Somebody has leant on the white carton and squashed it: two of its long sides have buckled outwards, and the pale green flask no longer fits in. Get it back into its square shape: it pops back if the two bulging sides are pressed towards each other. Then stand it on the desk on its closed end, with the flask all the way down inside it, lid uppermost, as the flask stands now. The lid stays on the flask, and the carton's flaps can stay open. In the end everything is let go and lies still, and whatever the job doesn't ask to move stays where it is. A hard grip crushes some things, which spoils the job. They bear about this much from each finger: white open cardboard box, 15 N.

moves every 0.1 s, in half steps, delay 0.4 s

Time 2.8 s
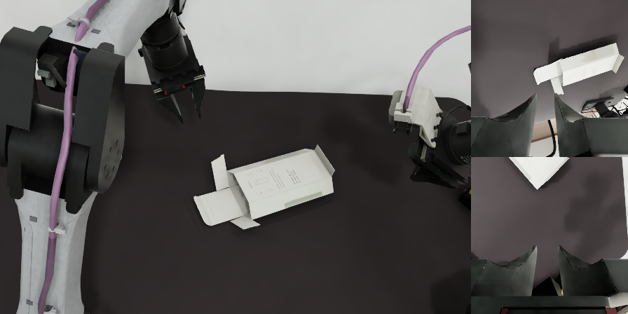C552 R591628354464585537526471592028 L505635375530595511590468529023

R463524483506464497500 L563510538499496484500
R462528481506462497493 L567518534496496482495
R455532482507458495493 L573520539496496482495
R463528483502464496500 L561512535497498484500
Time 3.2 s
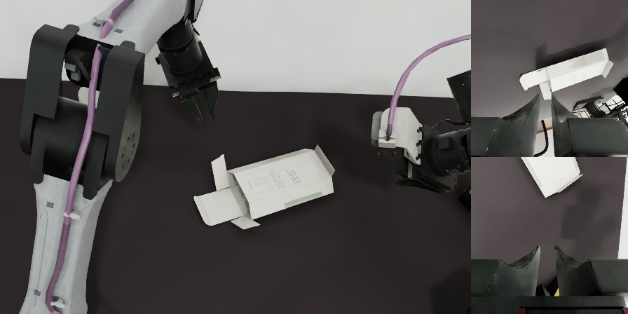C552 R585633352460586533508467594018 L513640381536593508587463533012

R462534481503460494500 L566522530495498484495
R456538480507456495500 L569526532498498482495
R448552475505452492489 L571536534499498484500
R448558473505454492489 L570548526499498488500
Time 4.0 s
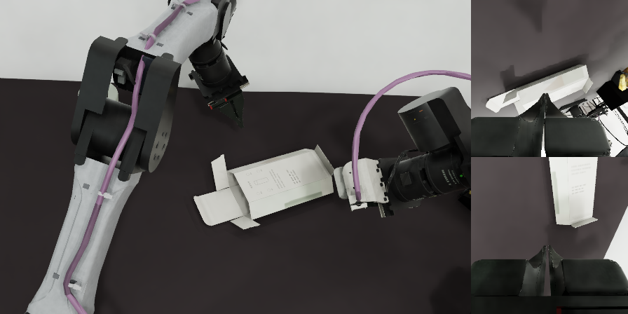C552 R573645348457587523469461587000 L529654389545589503582457538000

R483536486 L531512513503500494500
R483532490 L529510515505500494500
R483534486 L531510515505500494500
R487532487 L529512511505502494500
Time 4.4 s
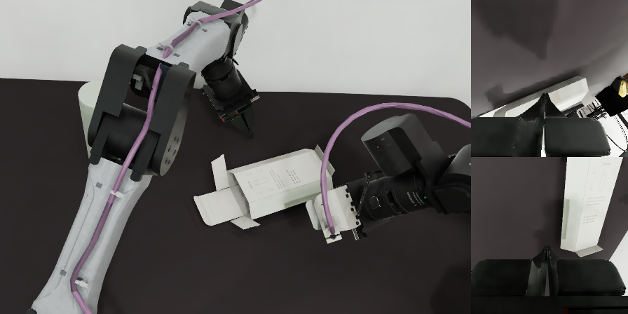C552 R566654345456587519460461583000 L534661390545589502581458540000

R489526489 L527510510505502494500
R491524489 L523506510
R491522489 L521508508
R491522489 L521512508
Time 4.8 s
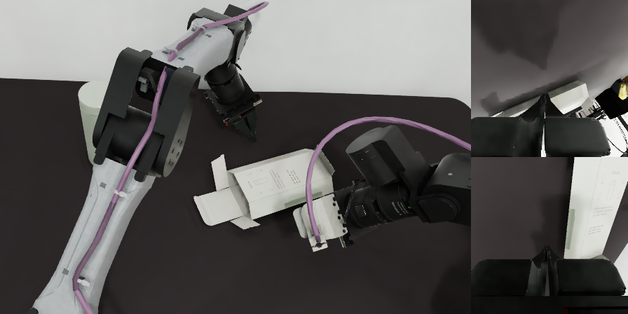C552 R563659344455587520460461583000 L536663391546589503581457540000

R489522489 L523512508
R493518489 L523506508
R497512490 L522502506
R499508492 L519500508
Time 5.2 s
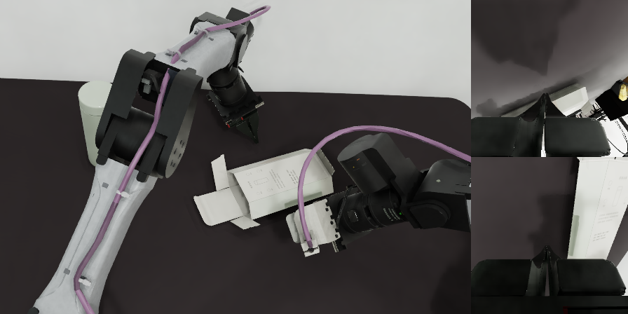C552 R562662344456587520460461583000 L537665391546589503581456539000

R497506494 L517498508
R497506494 L517498508
R497506494 L517498508
R499506494 L515496507
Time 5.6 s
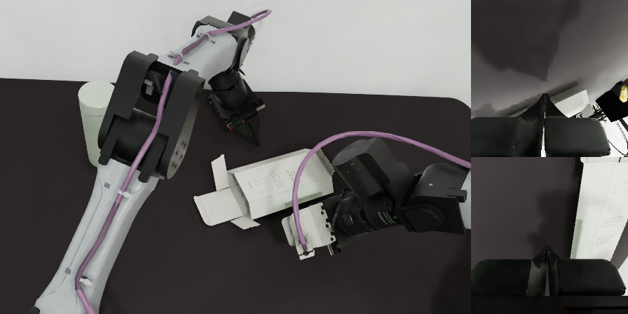C552 R561663344456588520461461583000 L538666391546589503581456539000

R499504494 L510494505
L506494505
L502496502
hold
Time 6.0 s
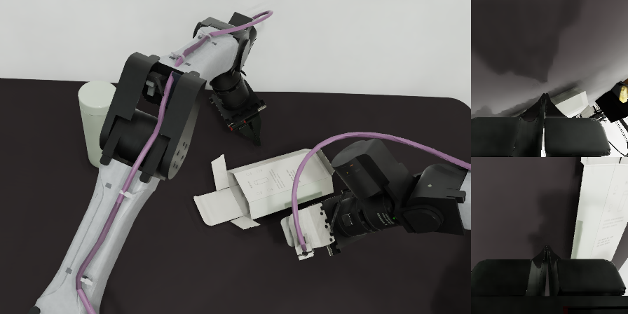C552 R561664343456588520461462584000 L539667392547588504581455539000

hold
hold
R490508519 L511502489
R483514537 L522504476
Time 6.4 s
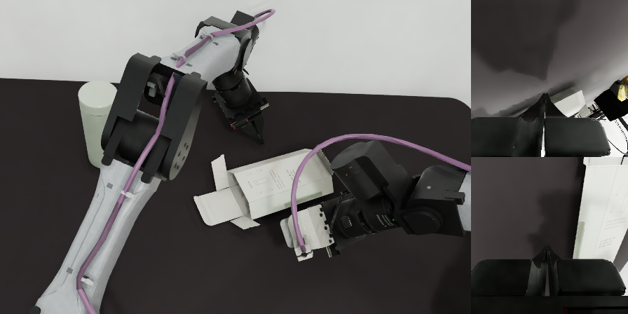C552 R561664343456588519461462584000 L540666392548588504580454538000

R480514544 L524510460
R471498552504496504500 L519506445494500503500
R465482551505496508500 L512480457
R468478547505494508500 L505478462
R472476542505496507500 L501474468503498506500
R475472538505496507500 L498472472503498506500
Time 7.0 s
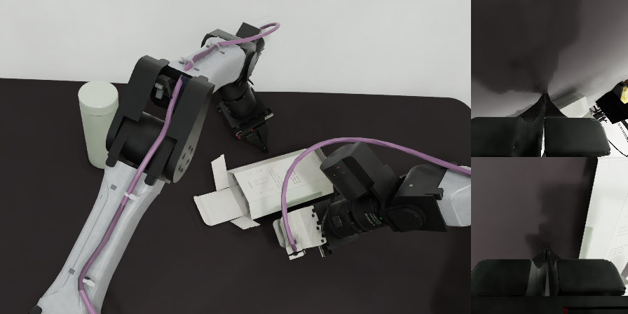C552 R560669346459589518461465585000 L545670389550587503579453539000

R479474530503496506500 L496472480504498504500
R481474528503496506500 L495468484506498505500
R484476527502496504500 L495466484506498505500
R486478525 L495464484506498505500
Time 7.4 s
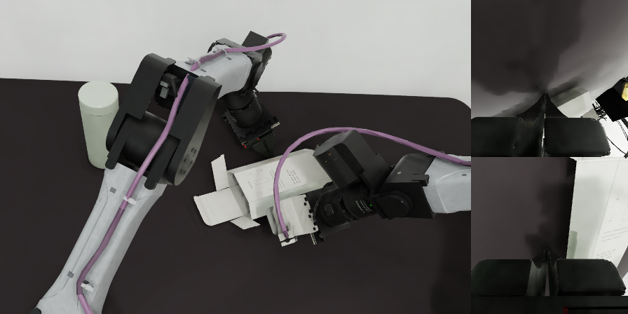C552 R557669350458589518461464585000 L547670384549587502580454539000

R483476531504496504500 L500462482506500503500
R481472534506496505500 L504462476
R481472534508498505500 L506460476
R481472532507498507500 L506462476
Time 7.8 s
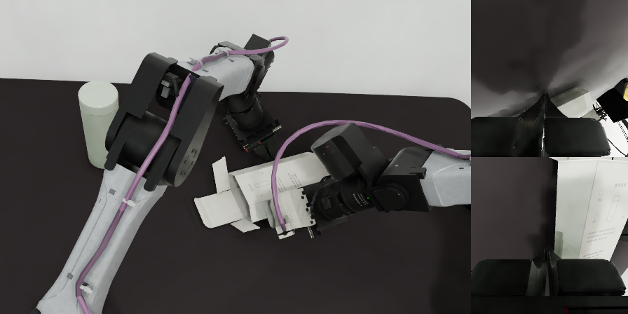C552 R557668352458589517461465585000 L547670383548588502580455540000

R483472533509498507500 L508462477
R483472533509498507500 L508462477
R483472533509498507500 L508462477
R483472533509498507500 L508462477
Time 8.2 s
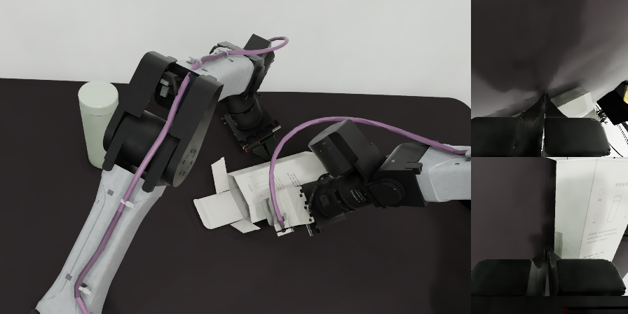C552 R556668352458590516460467586000 L546670383547588504580456541000

R483472531509498507500 L512464479
R486474527510498505500 L516474479499506494500
R486478521510498505500 L516490477496506496500
R493488511506498503500 L512504479494504497500
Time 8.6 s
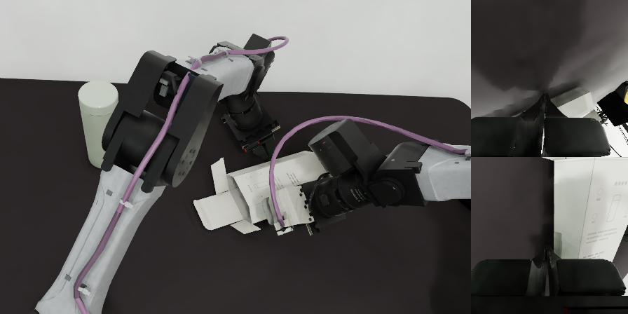C552 R556668352458589515461467586000 L545669383545589506580457540000

R509508491 L492506499
R511510491 L487502509
R511510491 L487502509
R511510491 L489502509
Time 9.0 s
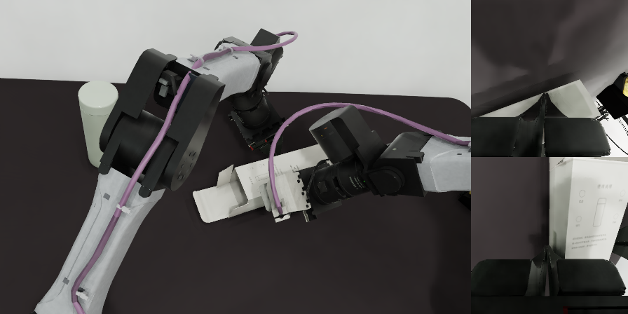C552 R553664357454587519461461583000 L549665379547588504581455537000

R511510491 L489502509
R511510491 L491502509
R509508491 L491502507
R505504494 L493502507
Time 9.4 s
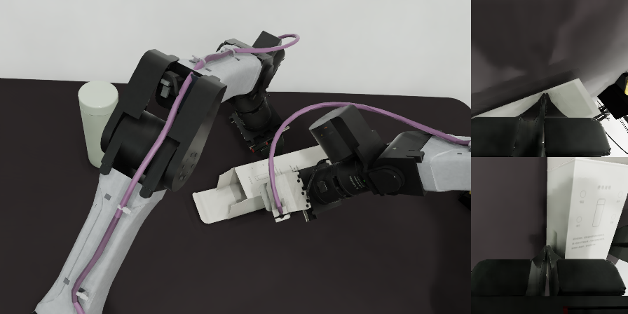C552 R553664357454587519461461583000 L548665379548588504581454538000

R503502494 L493504507
R501502494 L493504507
R501502494 L493504507
R498500496 L493504507
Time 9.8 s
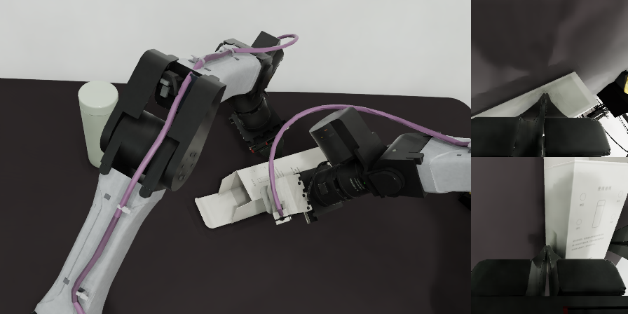C552 R554665357455587519460461583000 L549665379549587503580454538000

R498498498 L493504507
R498498498 L495504508
R496498498 L495502506
R496498498 L497502506
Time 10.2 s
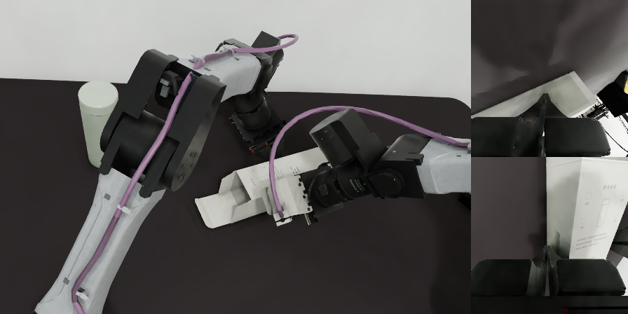C552 R554665356456588519460462583000 L549665379549587503580454538000

R498498498 L498500504
hold
hold
hold
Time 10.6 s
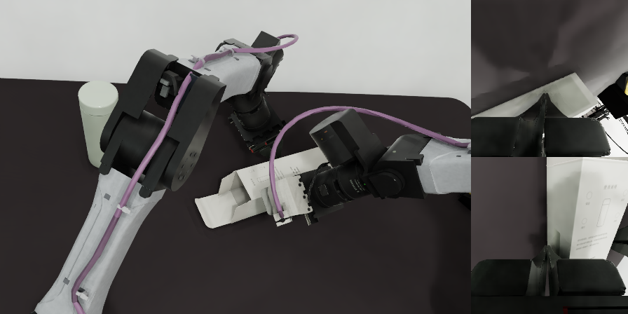C552 R554665356456588519460462583000 L548665379547588504581455538000

hold
hold
R500490496 L493472509
R503478492 L482446521
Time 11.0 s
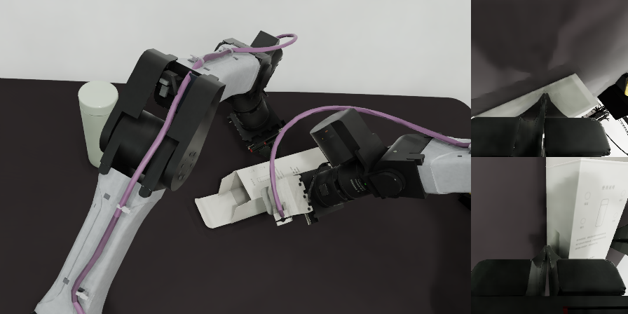C552 R554665356455587519460462584000 L548665379547588504581455538000

R505470490 L479420534
R500474498 L489432537508502495500
R498472498 L482442526510504499500
R498468496 L471446510506506505500
R494458497 L463434513510506505500
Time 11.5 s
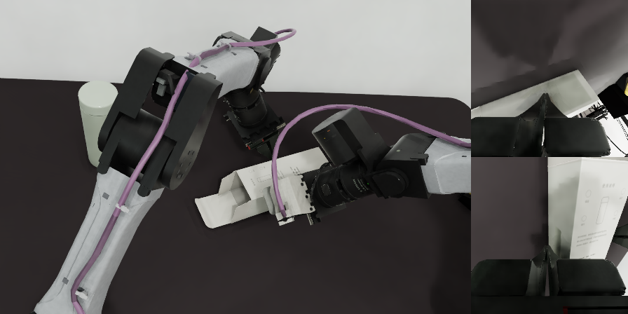C552 R556663355456588518461463584000 L545659380546589502581458541000

R490452501 L450428518521506510500
R486450501506498503500 L439428509525506514500
R486450501506498503500 L432418500528506519500
R486460503506498503500 L450434496523506514500
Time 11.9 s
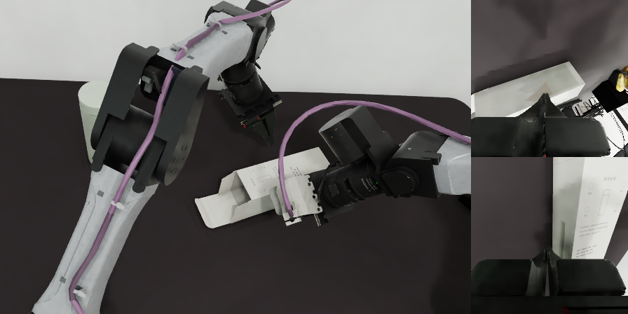C552 R558660353457589517461464585000 L540651383544590503581458541000

R485462509506500503514 L445448489521506518500
R487462509504500500507 L437460482516504521500
R485458511 L424458479516504523500
R483464513 L441462487515504517500
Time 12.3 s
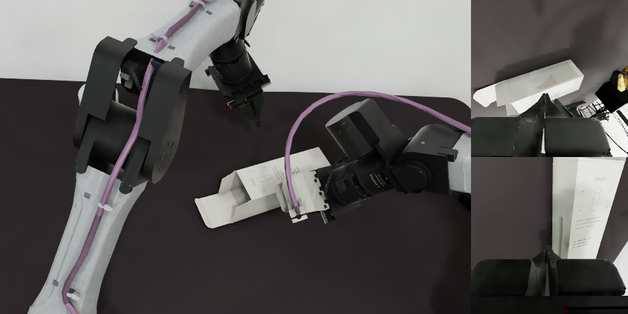C552 R558655352456588517461464585000 L531640385539591514584459536000

R483466515504500498512 L441454483518504520500
R482468517503500492512 L440454473518504522500
R478468522501502492508 L433450468520504526500
R477478528501502488514 L429442466524504528500
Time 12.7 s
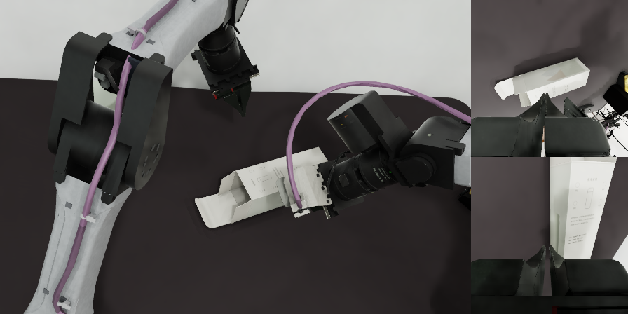C552 R558653352457589517461465585005 L524635383532593519587463533000

R479490528497502486514 L427444459525504530500
R481492528499502486508 L435454460521504530500
R481494530497502484515 L439456459523502530500
R483496531496502480514 L442458453525502532500
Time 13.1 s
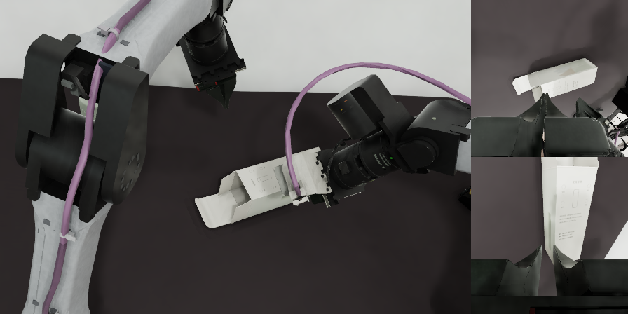C552 R556647354459590516460467586022 L514626378522593530591469529000

R481500530498502480508 L448462455523502530500
R483504533498502478515 L452456452525504532500
R485506531496504474515 L456456448525504532500
R483508531496504476509 L461462446523504532500
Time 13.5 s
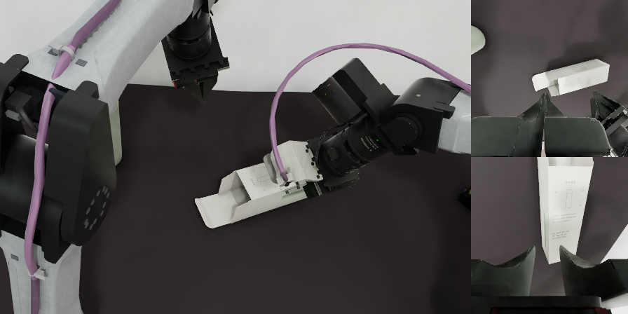C552 R554646356467594512459474587044 L504619371510591540594478527000

R483510529496502478515 L462462454521504530500
R486508525498502480514 L465470463518502528500
R486508523498500482508 L471478469514502525500
R488510521499500484500 L476484472510502523500
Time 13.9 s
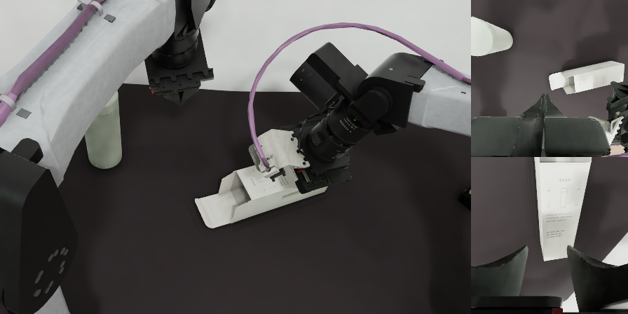C552 R553646360478597508458483589059 L496611362499586552596487524000

R488512519499500486500 L480488476508504519500
R491512515501500488500 L482490478507504517500
R491510513501500488500 L486494481505504516500
R493510515499500484515 L493498487501504512500
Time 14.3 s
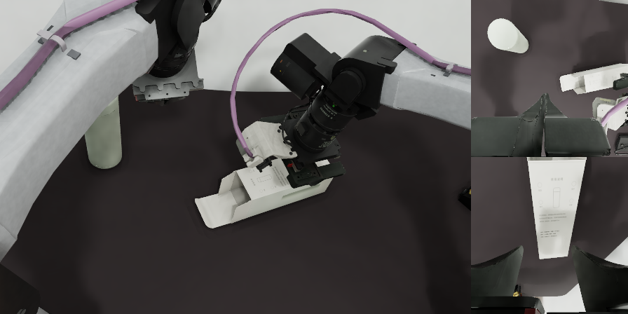C552 R551646362486599505458490590072 L492606356491579560597494523000

R488514519496500480515 L497502492499504510500
R486518523496500478509 L499506494497504510500
R486520523496500480500 L501506494497504508500
R488516519499500486500 L501506494497504508500
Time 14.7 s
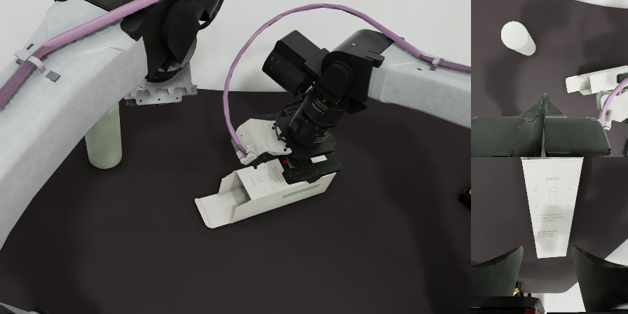C552 R551646363490599503459493591078 L490604354487576563597497523000

R491512513503498490500 L503506494497504508500
R495510510503498492500 L501506494497504506500
R495510508503498492500 L500504498
R495510506501498492500
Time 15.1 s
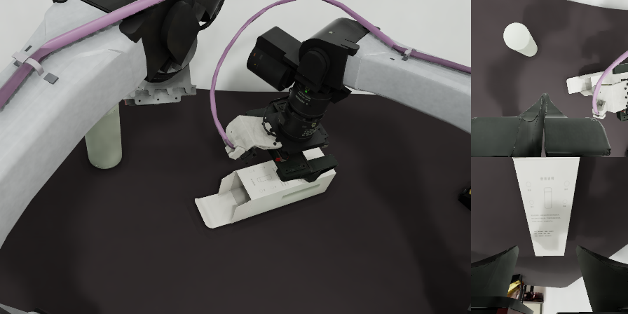C552 R550647366498600499459500591087 L490604354486576563597498523000

R495512506501496492500
R498512504501496494500
R498508502
hold
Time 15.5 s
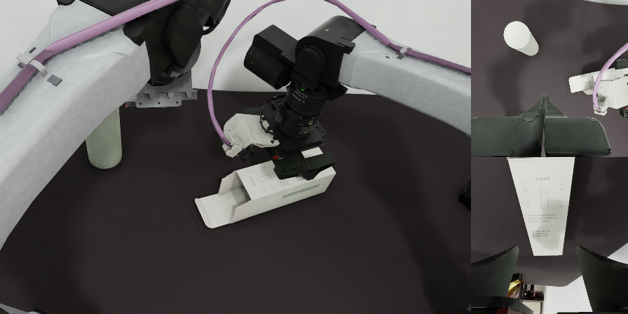C552 R550647366499600500460500591087 L489605353485576563598501522000

hold
hold
hold
hold
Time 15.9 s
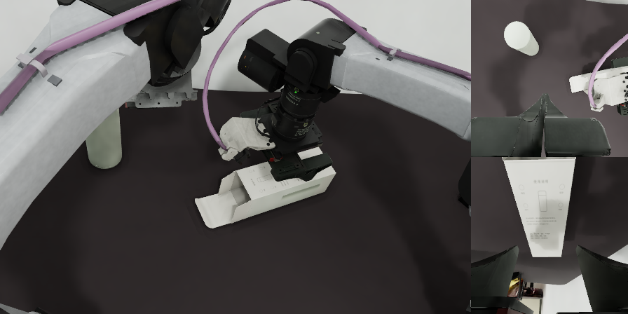C552 R549648367502600500459501591087 L489605353485576563598501522000

R502526496
R505544494
R511550489
R513546487
R509538493
R509534493
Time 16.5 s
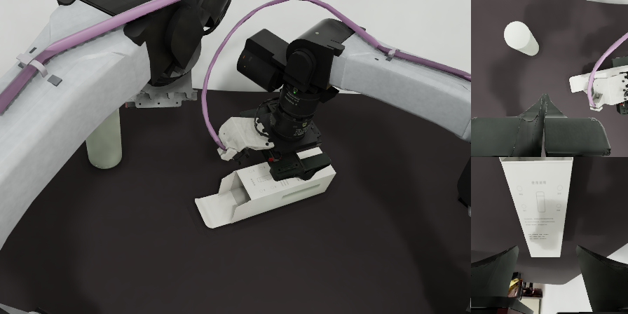C552 R549651367501600501459500591087 L489605353485576563598501522000

R509532493
R509524493
R508522495
R507524495
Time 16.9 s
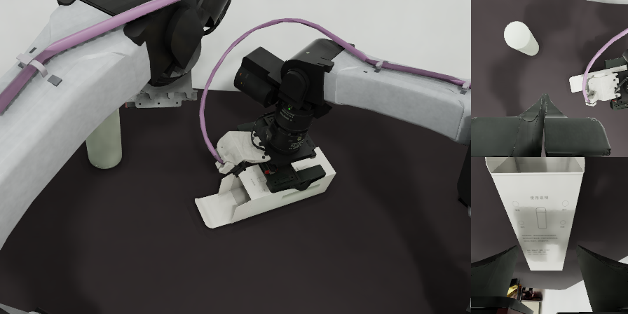C552 R549657366502600500459500591087 L489605353485576563598501522000

R509528493
R509530493
R511530493
R509526493
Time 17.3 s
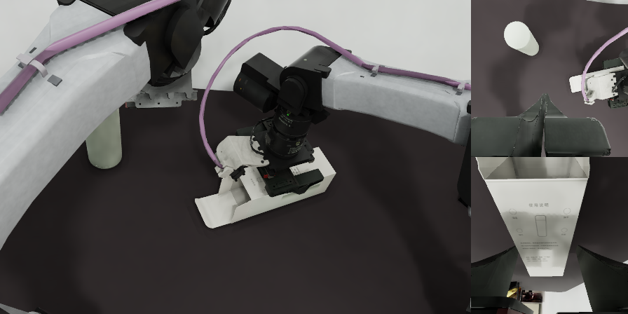C552 R549659366501600501458500591087 L489605353485576563598501522000

R509520493
R509516493
R509516493
R509516493
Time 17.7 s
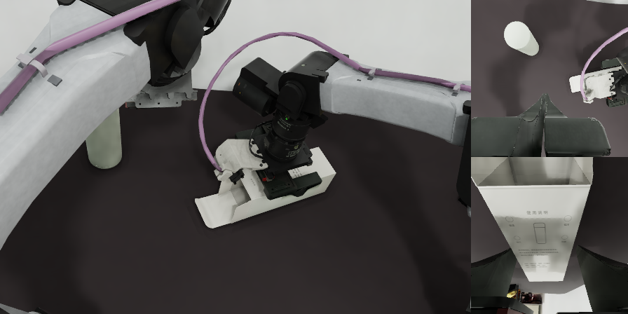C552 R549661366501600501458500591087 L490605353485576563598501522000

R509516493
R508510495
R504504496
hold
hold
